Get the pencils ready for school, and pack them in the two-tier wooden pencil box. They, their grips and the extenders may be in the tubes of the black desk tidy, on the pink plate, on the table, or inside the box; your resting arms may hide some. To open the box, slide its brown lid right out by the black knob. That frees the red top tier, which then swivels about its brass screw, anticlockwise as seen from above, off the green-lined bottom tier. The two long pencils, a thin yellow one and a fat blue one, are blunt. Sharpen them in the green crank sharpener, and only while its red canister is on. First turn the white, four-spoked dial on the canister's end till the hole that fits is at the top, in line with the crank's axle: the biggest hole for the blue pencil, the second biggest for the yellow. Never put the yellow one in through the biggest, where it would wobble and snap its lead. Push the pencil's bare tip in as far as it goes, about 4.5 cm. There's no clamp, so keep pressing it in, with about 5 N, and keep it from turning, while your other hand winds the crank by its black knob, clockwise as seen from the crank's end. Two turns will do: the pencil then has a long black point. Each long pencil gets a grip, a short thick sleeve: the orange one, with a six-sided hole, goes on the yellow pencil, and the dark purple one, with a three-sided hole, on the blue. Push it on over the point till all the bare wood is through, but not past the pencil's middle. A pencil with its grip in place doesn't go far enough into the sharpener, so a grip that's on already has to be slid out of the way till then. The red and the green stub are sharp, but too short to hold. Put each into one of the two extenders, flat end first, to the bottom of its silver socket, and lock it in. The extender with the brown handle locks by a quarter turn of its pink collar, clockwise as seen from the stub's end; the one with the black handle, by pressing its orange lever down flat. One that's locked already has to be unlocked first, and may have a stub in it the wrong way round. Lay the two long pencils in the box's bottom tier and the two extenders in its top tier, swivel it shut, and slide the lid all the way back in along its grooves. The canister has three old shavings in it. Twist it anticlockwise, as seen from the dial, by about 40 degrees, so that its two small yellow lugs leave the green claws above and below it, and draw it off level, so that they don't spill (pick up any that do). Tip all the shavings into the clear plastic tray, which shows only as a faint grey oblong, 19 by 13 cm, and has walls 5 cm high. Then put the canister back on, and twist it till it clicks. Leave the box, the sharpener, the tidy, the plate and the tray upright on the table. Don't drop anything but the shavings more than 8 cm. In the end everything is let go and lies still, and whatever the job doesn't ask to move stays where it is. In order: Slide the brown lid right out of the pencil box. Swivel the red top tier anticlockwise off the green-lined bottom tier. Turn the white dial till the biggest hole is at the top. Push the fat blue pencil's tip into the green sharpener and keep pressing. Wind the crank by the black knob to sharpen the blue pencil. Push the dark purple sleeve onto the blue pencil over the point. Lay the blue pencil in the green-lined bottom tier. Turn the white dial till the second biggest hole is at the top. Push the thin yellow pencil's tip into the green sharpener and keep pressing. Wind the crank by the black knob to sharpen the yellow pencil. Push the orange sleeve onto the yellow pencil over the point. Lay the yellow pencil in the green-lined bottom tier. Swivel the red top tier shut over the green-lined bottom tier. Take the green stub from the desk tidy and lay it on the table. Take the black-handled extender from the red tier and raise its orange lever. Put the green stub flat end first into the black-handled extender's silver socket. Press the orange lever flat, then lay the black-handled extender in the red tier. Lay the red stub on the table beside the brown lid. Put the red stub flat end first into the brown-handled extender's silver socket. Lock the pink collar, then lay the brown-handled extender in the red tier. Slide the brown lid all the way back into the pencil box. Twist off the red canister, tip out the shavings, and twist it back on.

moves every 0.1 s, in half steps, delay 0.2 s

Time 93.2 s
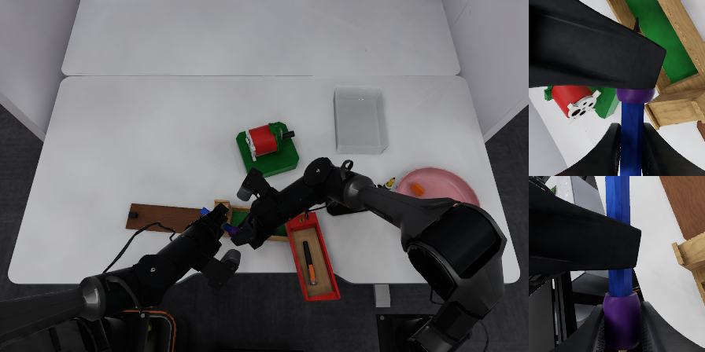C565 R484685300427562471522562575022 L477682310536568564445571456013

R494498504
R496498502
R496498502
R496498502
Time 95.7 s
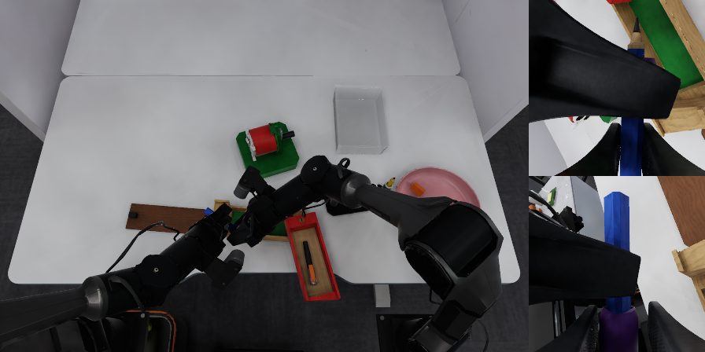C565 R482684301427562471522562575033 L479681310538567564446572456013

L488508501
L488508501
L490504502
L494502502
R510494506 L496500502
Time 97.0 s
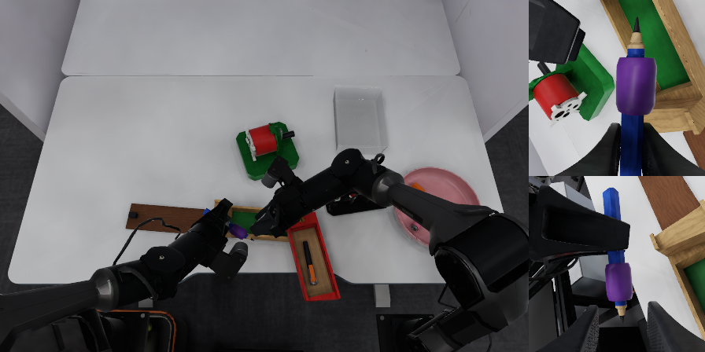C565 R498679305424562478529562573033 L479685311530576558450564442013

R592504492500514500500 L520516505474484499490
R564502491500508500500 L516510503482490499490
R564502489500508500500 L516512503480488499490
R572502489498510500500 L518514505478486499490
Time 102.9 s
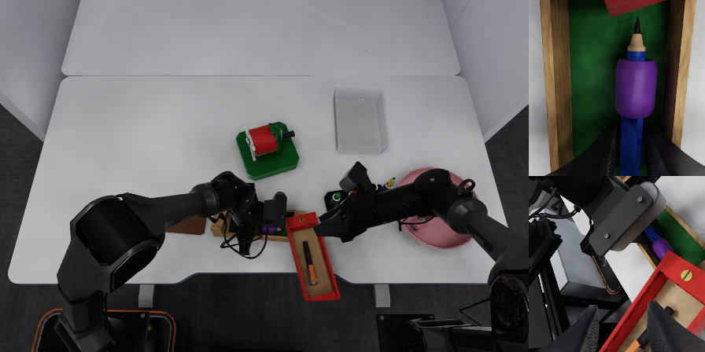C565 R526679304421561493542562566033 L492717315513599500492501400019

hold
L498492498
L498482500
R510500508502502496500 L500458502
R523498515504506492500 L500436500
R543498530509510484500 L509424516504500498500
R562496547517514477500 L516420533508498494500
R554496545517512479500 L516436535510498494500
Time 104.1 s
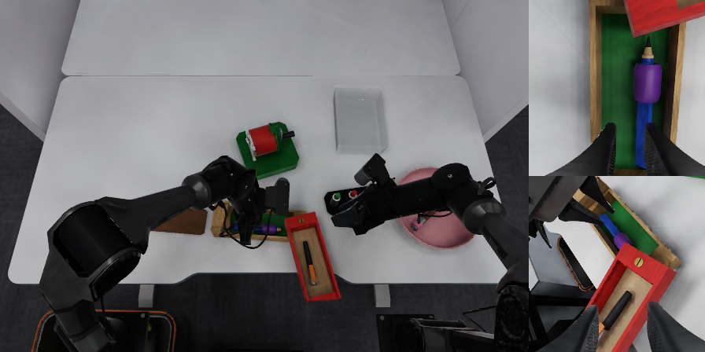C565 R539679311432573504556549567033 L495702320517598504493505400019

R569504559521516473500 L530454579517496483500
R571506561521516473500 L528458583517496483500
R573508561521516473500 L524458585515494483494
R575510560521516473500 L522454589517492481494
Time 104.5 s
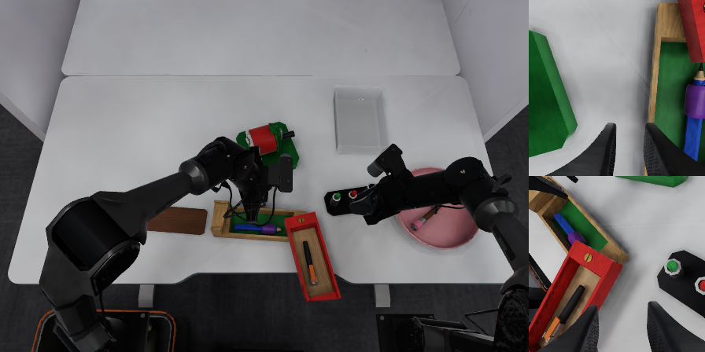C565 R549681318443581515567534566033 L499696332525596513497514401019

R575514562521516473500 L520454591517492481500
R571516561521516475495 L514454591517492481500
R569518559521516475495 L508456594517492481500
R567518557519514475500 L502456594517492481500
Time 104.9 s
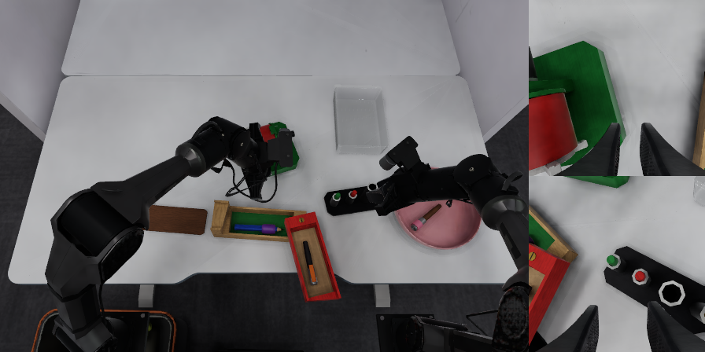C565 R560683325456586527575519563030 L501690346532592521503521402013

R554516547515510479500 L495460594515490481495
R544514538511508483500 L486464593513490481495
R536510532511506487500 L482468591511490481500
R525504527510504492500 L472478585507488482500
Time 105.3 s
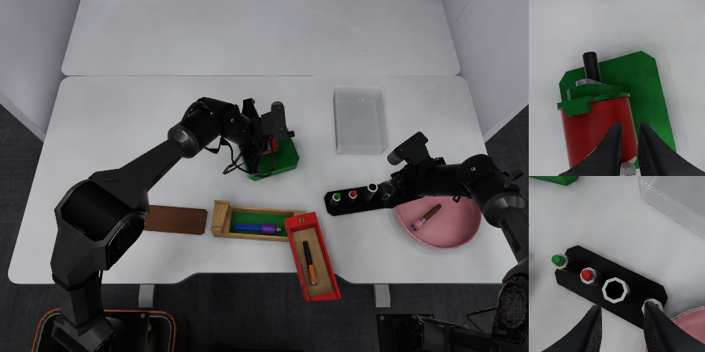C565 R568686331467588535580506560028 L500686360539588528510526404008

R515502519506502494500 L462488582503488482500
R509500516 L459494574501488484500
R507500514 L453512558493488482492
R507500514 L452524540487490483492
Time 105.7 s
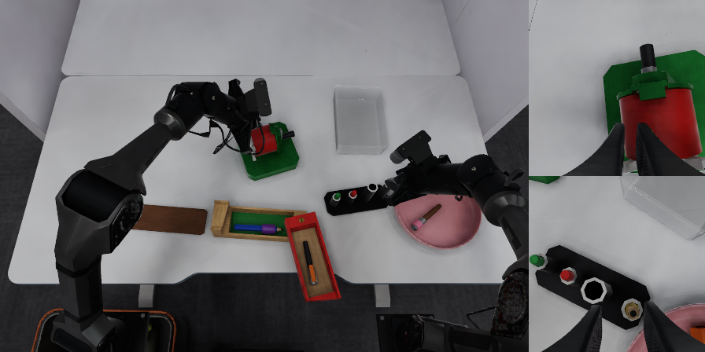C565 R570687333470588537581503559028 L493685373544584532520526405008

R507498514 L457528528485492485500
R505498514 L467528514485494487500
R502498510 L478522503485496489500
R502500504 L486518497488498491500
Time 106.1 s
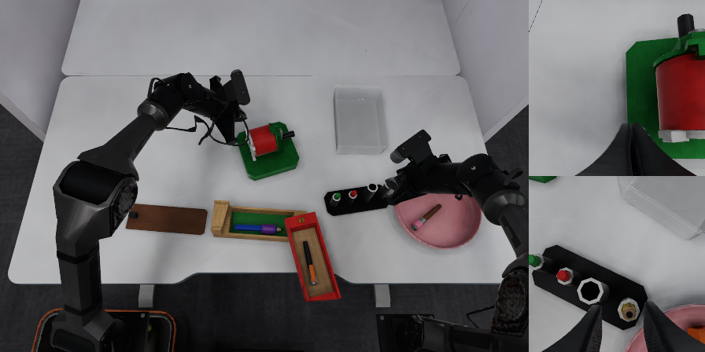C565 R571687334471588538581501559028 L484692378549583528528515405000

L490518492488500493500
L492516492490500492500
L494512494492500494500
L494510494494500496500
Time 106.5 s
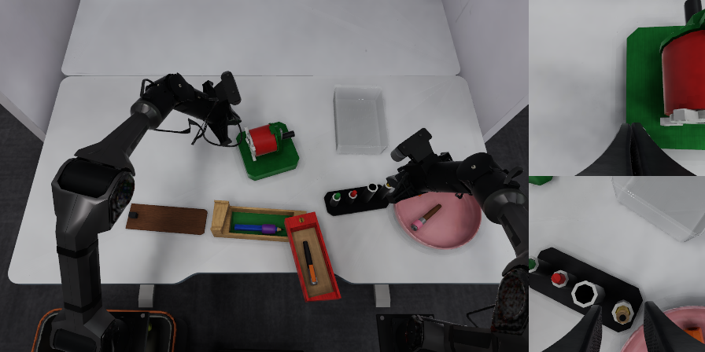C565 R571687334471587539581501559028 L482695377552582523530508405000

L496510492494500496500
L496510492494500496500
L496510492494500496500
L498506494
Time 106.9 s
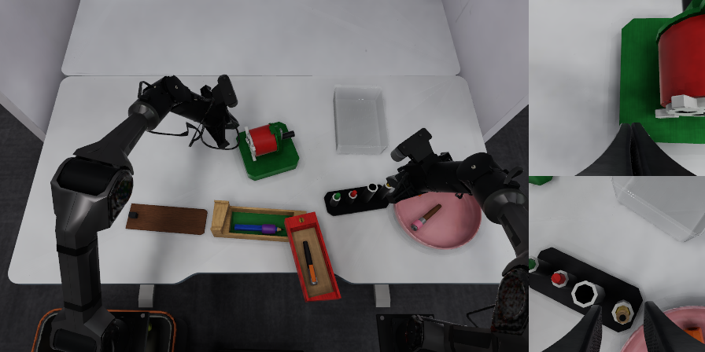C565 R571687334471587539581501559028 L481697376553582520531504405000

hold
hold
L502496502
L502496502
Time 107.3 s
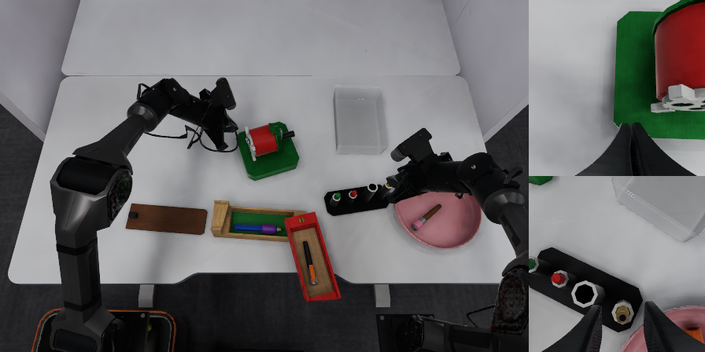C565 R571687334471587539581501559028 L481699375554582519531502405000

L502496502
L500496502
L500494504
L500496504
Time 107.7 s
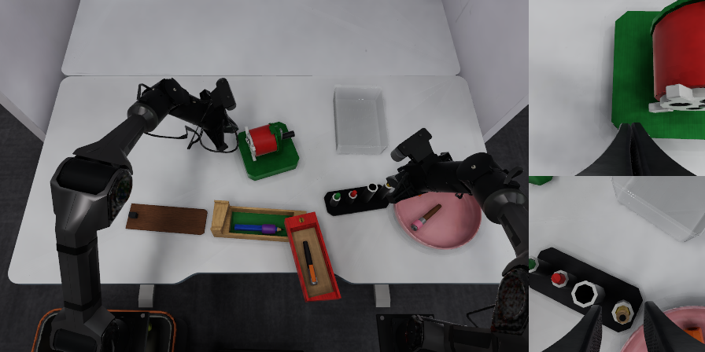C565 R571687334471587539581501559028 L481699374554582518531501405000

L500496502
hold
hold
L516502503
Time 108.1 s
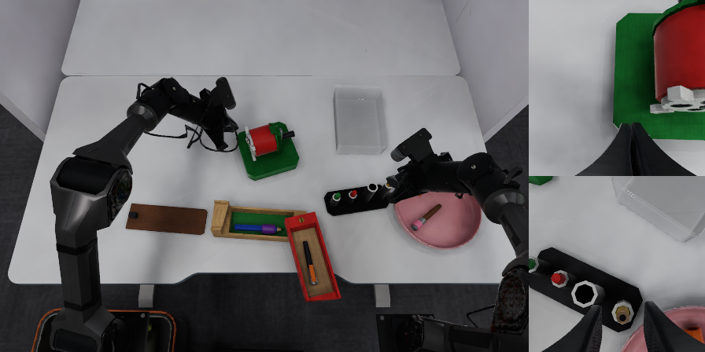C565 R571687334471587539581501559028 L481698375554582519531501405000

L532504506
L542514506
L552526498
L538522490
L521512489
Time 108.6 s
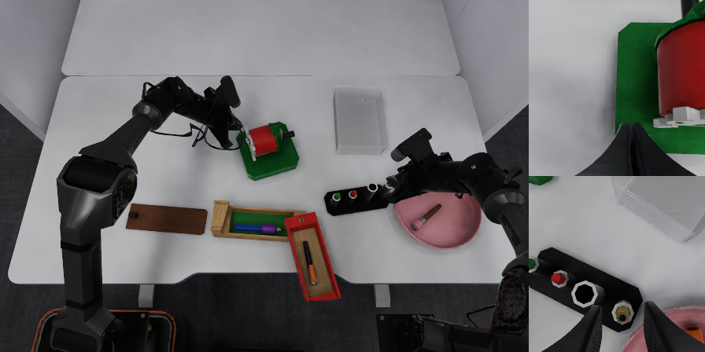C565 R571687334471587539581501559028 L486700376555581518530501405000

L510486492
L506468490
L507452484
L507446478
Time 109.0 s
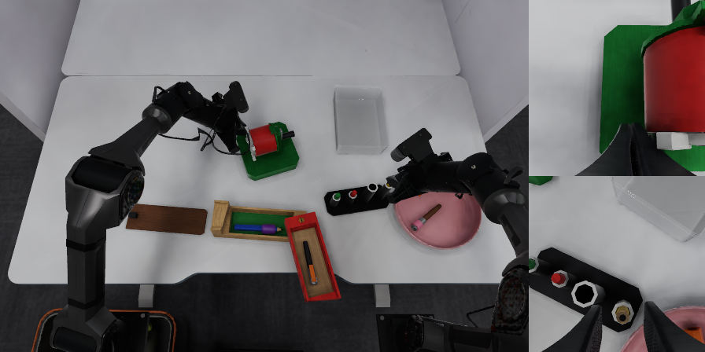C565 R571687334471587539581501559028 L488701375555582518530500405000

L512452465
L514464455
L516478451
L516486453
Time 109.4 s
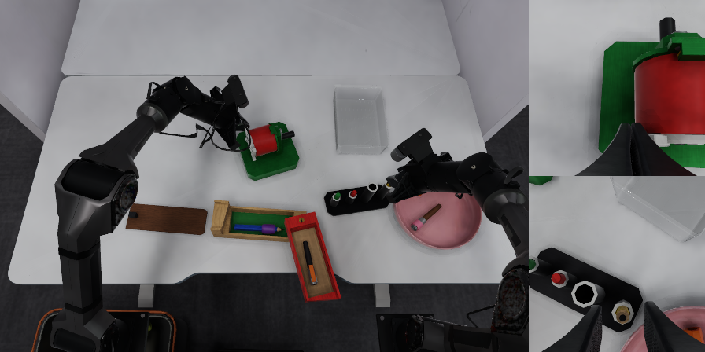C565 R571687334471587539581501559028 L488693371555581519531502405000

L516492461
L515496469
L513496475
L511496477
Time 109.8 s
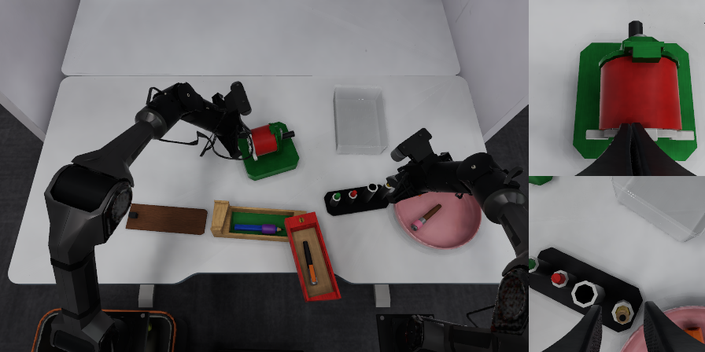C565 R571687334471587539581501559028 L490691365554582518530501405000

L513498477
L513498479
L511498481
L511498481
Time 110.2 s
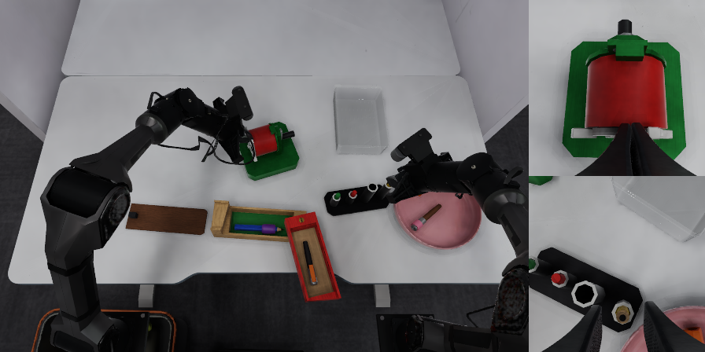C565 R571687334471587539581501559028 L491691362554582518531501405000

L511496483
L509496488
L510496492
L510496494
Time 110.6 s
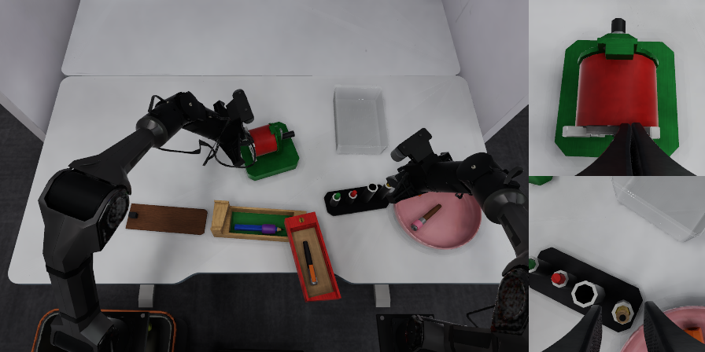C565 R571687334471587539581501559028 L491692361554582518531501405000

L510496494
L510496492
L508496494
L504498496
hold
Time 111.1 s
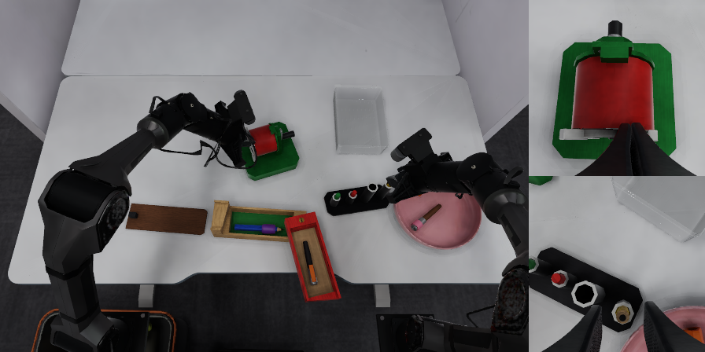C565 R571687334471587539581501559028 L492691360554582518530501405000

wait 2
R498506500502502500500
R498512502
R498522500502504502500
R496526500
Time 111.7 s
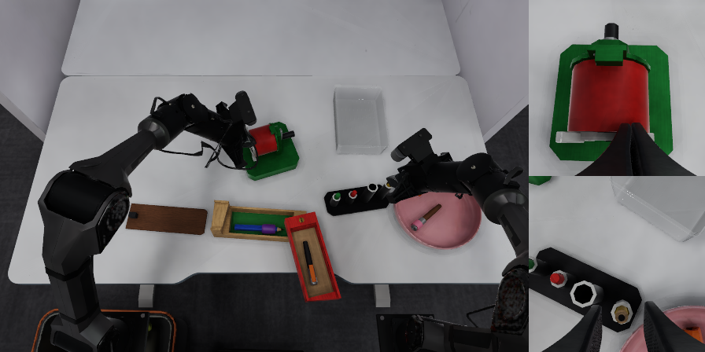C565 R572687335472587540582500558028 L492691360554582519530501405000

R496528500
R498524500
R498520500
R498520500
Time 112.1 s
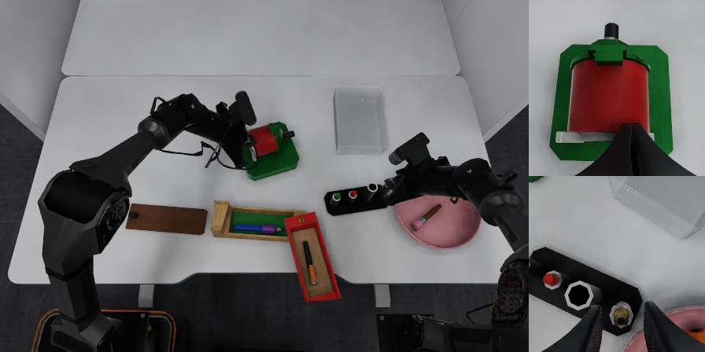C565 R571691335472587540582500557028 L492691360554582519530501405000

R498518500
R498516498
R498514498
R498510498
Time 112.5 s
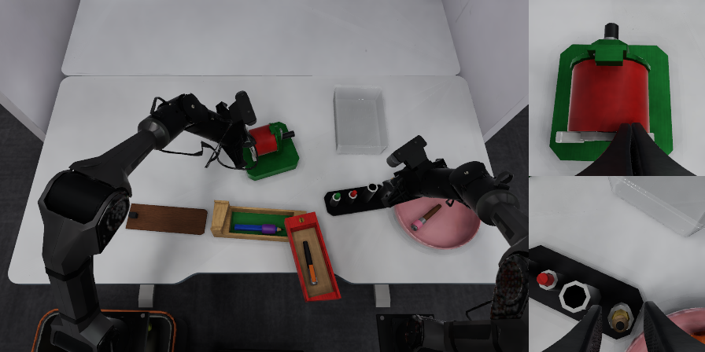C565 R571694335472587541582500557028 L492691360554582519530501405000

R498506498
R498502498500502502472
R496502498500500502472
R498502498500500502487
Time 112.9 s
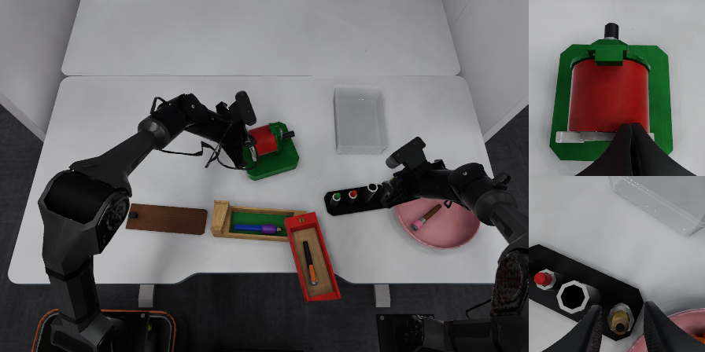C565 R571695335472587541582500557013 L492691360554582519530501405000

R498502498500500502491
R498502498498500500491
R500502498498500500491
hold
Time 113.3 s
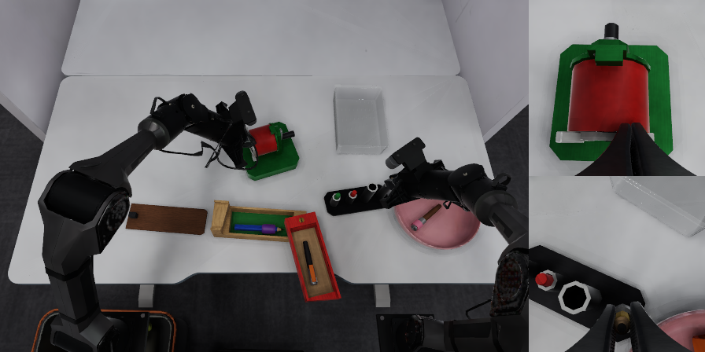C565 R571695335471586541582500557009 L492691360554582519530501405000

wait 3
R500494500 L498494502
R500488500 L496490504
R500466500 L490480508
R500444500 L485470513
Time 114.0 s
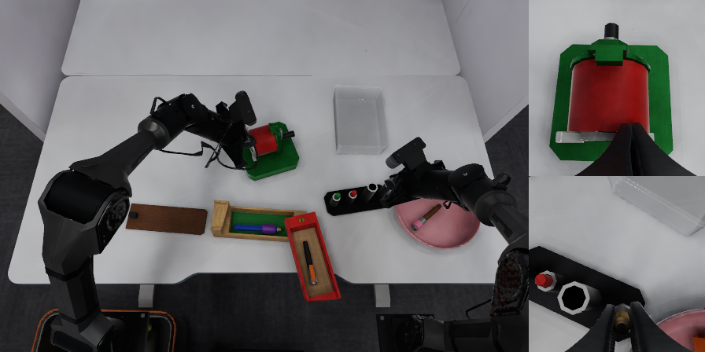C565 R571695335472587541583501556009 L492691360554582519530501405000

R498418502 L473468513
R498408502 L467472512
R498420502 L470480507
R498430502 L478486505
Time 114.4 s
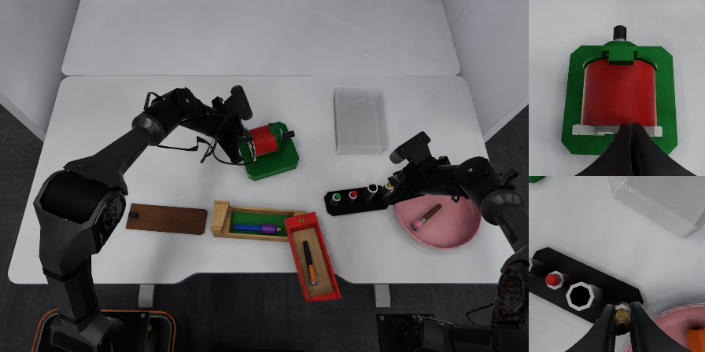C565 R571686334471587539583502556009 L489687362554582519531501405000

R498438502 L484490503
R496440502 L488492503
R496446502 L490492500
R496458502 L492494500
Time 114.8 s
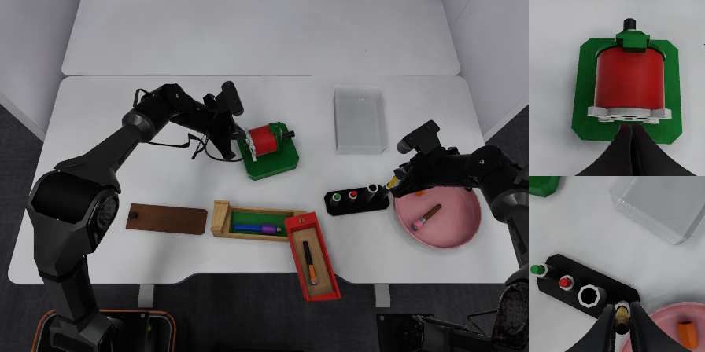C565 R571678334471588539583502556009 L486686363554582519532501405000

R498464502 L496494500
R498466504 L498496498
R498462506506498500491 L500496498
R498462504506498500491 L498496498
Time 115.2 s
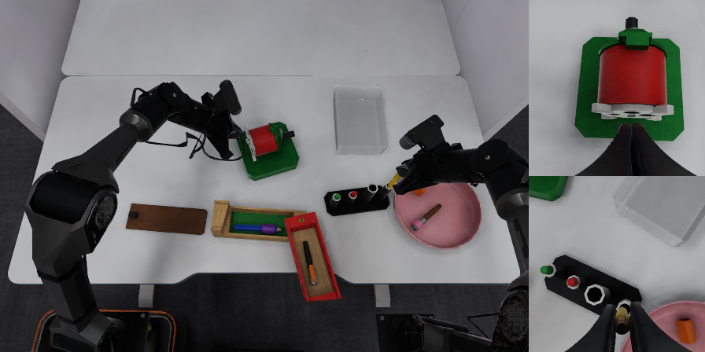C565 R571674334471588538583503556009 L485686363554582520532501405000

R498464504506500498491
R500468504506500498491
R500468504506500498491
R498472504506498500491
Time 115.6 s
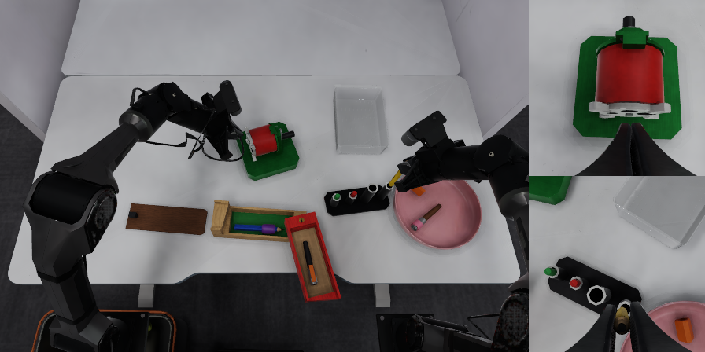C565 R571672334471588538583503556009 L485686362554582519531501405000

R498476504506498500491
R498478504506498500491
R498478504508498500491
R498480504508498500491
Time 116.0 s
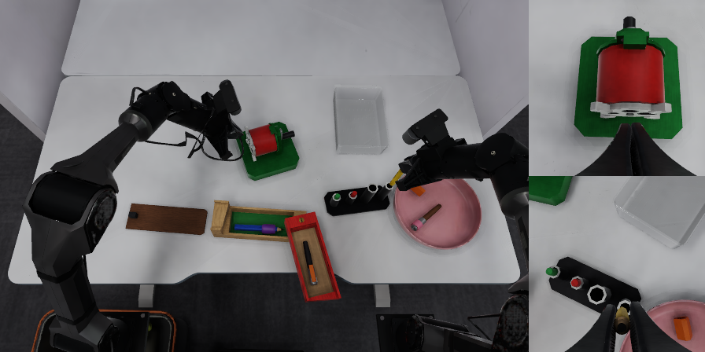C565 R571671334471588538583503556009 L485685363554582519531501405000

R498484504
R498490504
R498494502
R498496502
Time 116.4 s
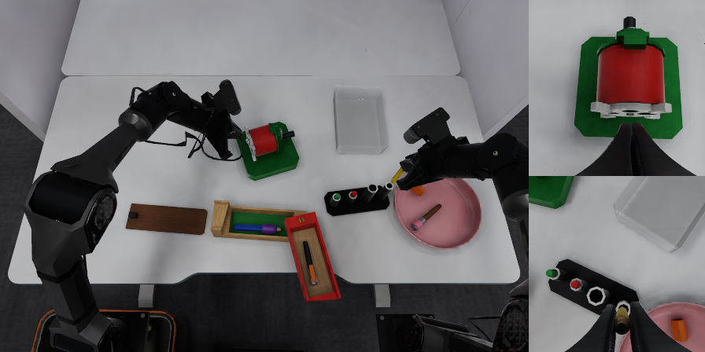C565 R571669334471587540582501557009 L485685363554582519531501405000

hold
hold
hold
hold
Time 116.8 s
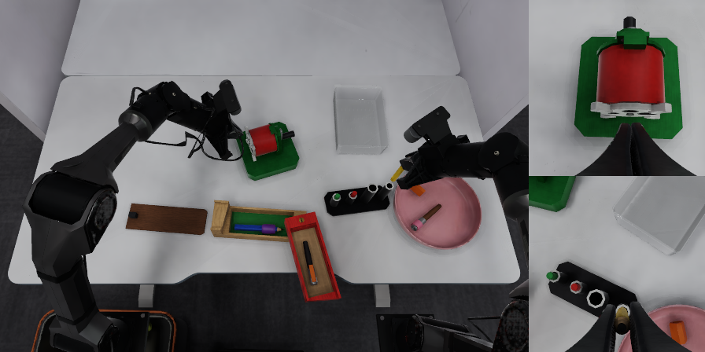C565 R571668335471587541582501557009 L485685363554582519531501405000

R496502502496504502491 L516498495500500496514
R492504504494508504491 L531494488500500494506
R484508509488514511491 L555492479502500490506
R481514513485520515491 L579492468501500484500
R481518513483518515491 L579494470501500484500
R479518513483520517491 L581498470503500484510
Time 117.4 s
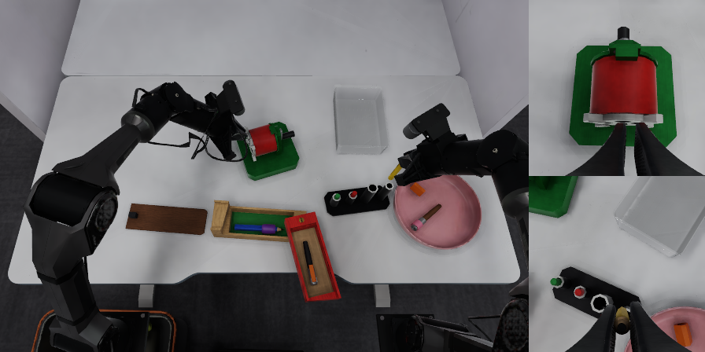C565 R569668336470587540585506552009 L491684360558579519530501405009

R477518513483522519491 L583502470503498484509
R475518515481522519491 L585504470503498484505
R475520515481522519491 L587508468503498482509
R475520515481522519491 L587514468503498482508
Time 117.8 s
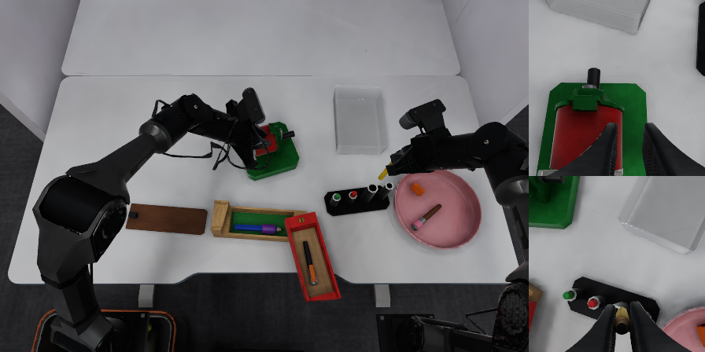C565 R565670338466587536589518542009 L504683356565574520529500404018

R475520515481522519491 L585522468501498484500
R473522515481524519491 L585532470499498486500
R473526517481524521491 L583542470499498486500
R475526515481524519491 L575544472499498488500
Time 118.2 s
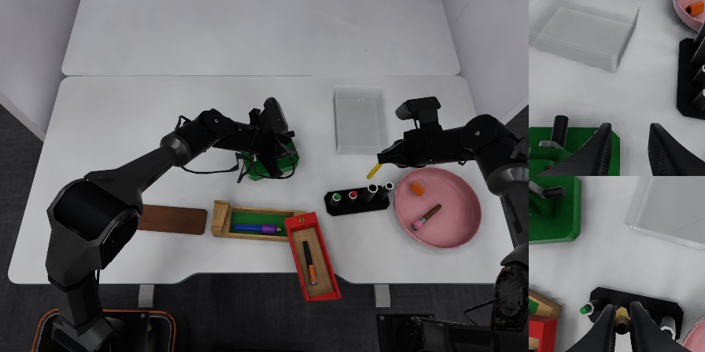C565 R562672341461586532591530529009 L518683351572566522529501404025

R471528519479526521491 L571548481498498492500
R467532524477530523491 L570552489498498494500
R465538528475532525491 L554546495
R465542530475534525491 L540536502
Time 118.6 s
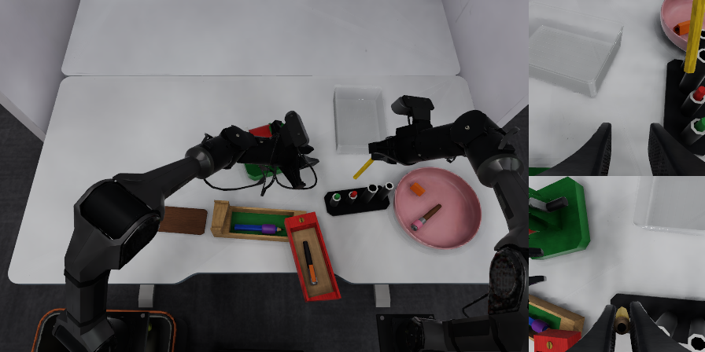C565 R557676343455585528589543512009 L530688348576561523529499404025

R467544528477534525491 L522524503
R469542526479530523491 L510516502
R475534521483524519491 L506514498
R481530517485520515491 L506514496
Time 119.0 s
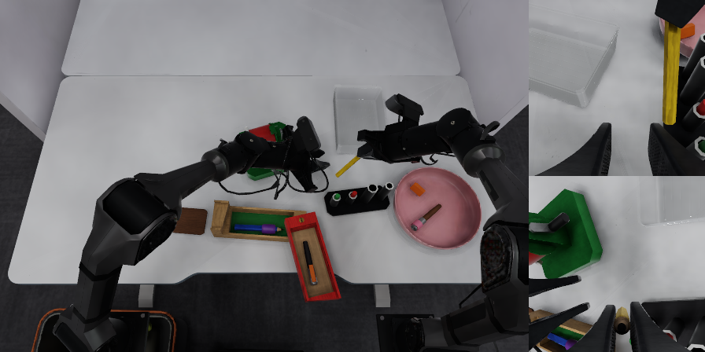C565 R551681348448581526582556490009 L534691349577560523529500404025

R485526515488518511491 L506514496
R487524513490514508491 L506516496
R486522511490512508491 L504512496
R488522509490512508491 L502508498
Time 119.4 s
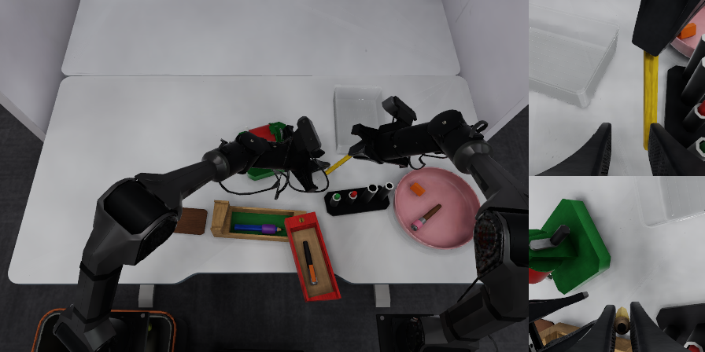C565 R548685350445579526577561479009 L535692348576560523529500404025

R488522509490512508491
R490522510492512506491
R492520508492510504491
R494514504494506502491
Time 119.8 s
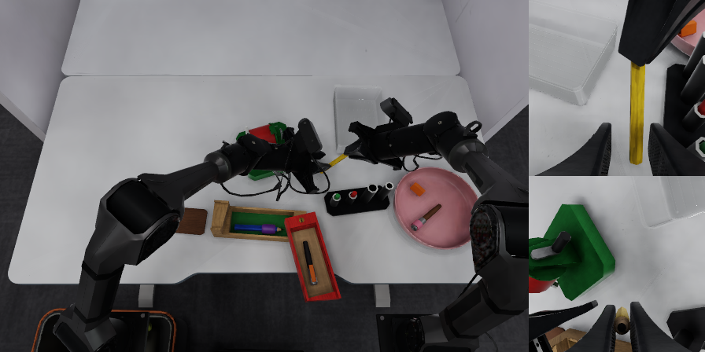C565 R546687351442578525572563472009 L535693348576560523530499405025

R498512502
R498508500
R498508500
R498510500
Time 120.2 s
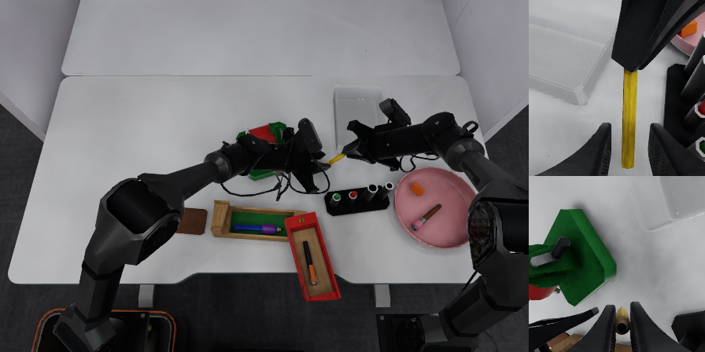C565 R546688352442577526571563470009 L535693348576560523530499405025

R500508500
R500506502
hold
hold
hold
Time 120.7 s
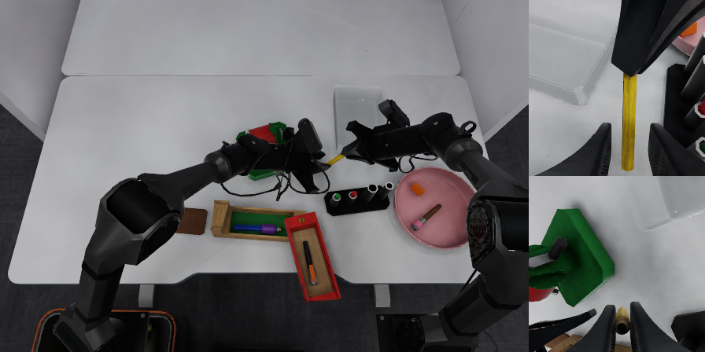C565 R546689352442578525571563469009 L535693348576560523530499405025

hold
L504504502
L510508504
L516512505
L520512507
L520510507
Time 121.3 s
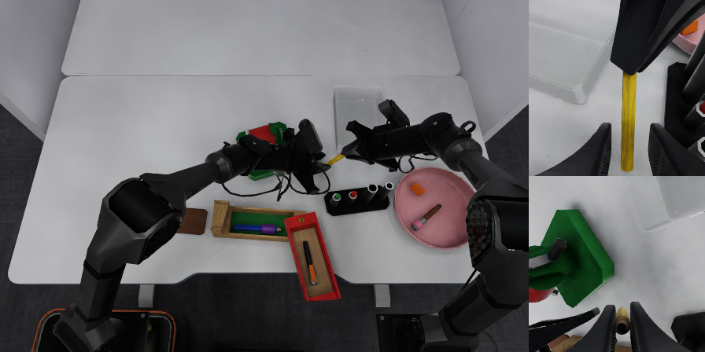C565 R546689352442578525571563469009 L536695349576561523530499405025

L514506505
L512504505
L512504507
L514506507
